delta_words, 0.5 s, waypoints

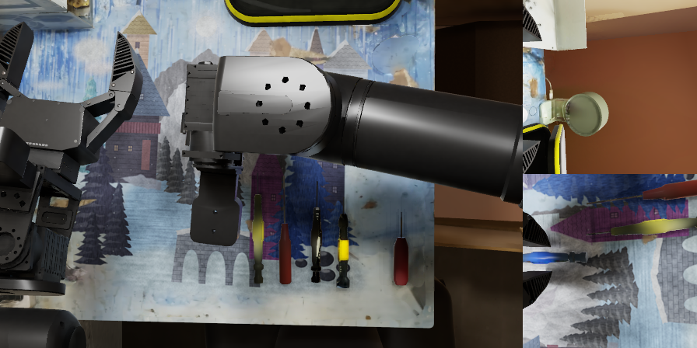R -105 821 49, -2 100 0, -100 -2 7, 26. L -242 629 151, 12 26 96, 99 -1 -12, 94. Camera 853, -9 100 -1, 100 9 0

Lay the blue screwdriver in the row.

R right 1 down 14 near 2 ccw 1 open 1
